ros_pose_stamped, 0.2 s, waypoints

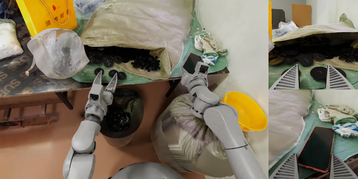R 761 -248 19, 79 -32 -52, -36 -93 3, 76. L 734 190 35, 95 -24 -19, -24 -97 1, 63. Camera 340 158 601, 47 -14 -87, -10 -99 10
right_pose: {position: {x: 0.7605, y: -0.2476, z: 0.0192}, orientation: {x: 0.858, y: -0.151, z: 0.479, w: 0.104}}
right_gripper: {position: 0.0761}
left_pose: {position: {x: 0.7340, y: 0.1898, z: 0.0350}, orientation: {x: 0.767, y: -0.090, z: 0.630, w: 0.080}}
left_gripper: {position: 0.0630}

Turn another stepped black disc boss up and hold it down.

right_pose: {position: {x: 0.7436, y: -0.2379, z: 0.0270}, orientation: {x: 0.858, y: -0.150, z: 0.480, w: 0.105}}
right_gripper: {position: 0.0598}
left_pose: {position: {x: 0.7222, y: 0.1814, z: 0.0361}, orientation: {x: 0.755, y: -0.154, z: 0.624, w: 0.127}}
left_gripper: {position: 0.0636}
